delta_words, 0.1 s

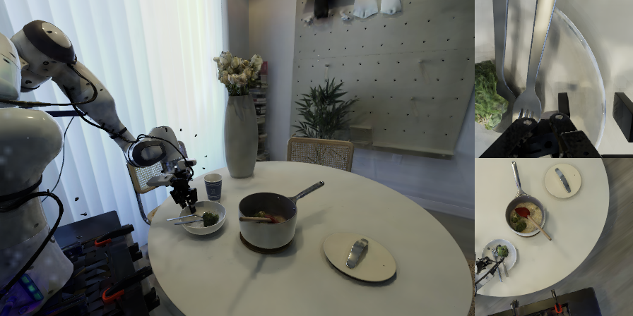R -205 519 789, 26 95 -18, -79 31 53, 36. Camera 559, -1 35 94, 100 2 0

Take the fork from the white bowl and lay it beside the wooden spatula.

R left 2 up 1 near 1 tipaway 0 close 1
